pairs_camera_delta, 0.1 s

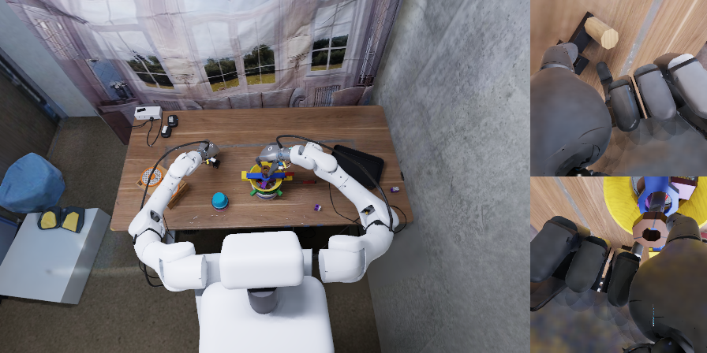R 4 -31 1281, 0 46 89, 65 67 -35, 40, tips -52 -144 231, -51 -195 233, -17 -148 130, 6 -146 128, 25 -145 122. L -275 -86 1497, -37 27 89, 28 -88 38, 30, tips -79 146 219, -79 184 219, -37 148 124, -17 150 123, 3 155 118. Camera 1335, -1 -46 -89

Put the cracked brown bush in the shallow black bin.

R: position x=+1 y=-3 z=-2 rotation rx=+0.3 ry=+0.0 rz=+0.1 grip=-40 thumb thumb_x=+0 thumb_y=+0 thumb_z=+0 index index_x=+0 index_y=+0 index_z=+0 ring ring_x=+0 ring_y=+0 ring_z=+0 | L: position x=+0 y=+0 z=+0 grip=+3 index index_x=+0 index_y=+0 index_z=+0
